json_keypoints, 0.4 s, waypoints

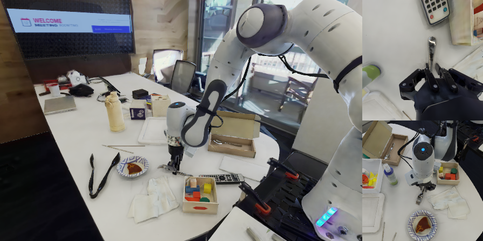R 553 98 18, -1 0 -100, -45 89 1, 28. Camera 36 527 642, 67 -59 -46, -65 -76 2
{"arm": {"points": [554.4, 97.1, 138.3, 563.4, 76.2, 18.1, 541.9, 119.0, 18.6]}}

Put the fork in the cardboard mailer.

{"arm": {"points": [559.0, 99.3, 129.2, 563.1, 90.3, 9.2, 554.1, 108.3, 9.2]}}
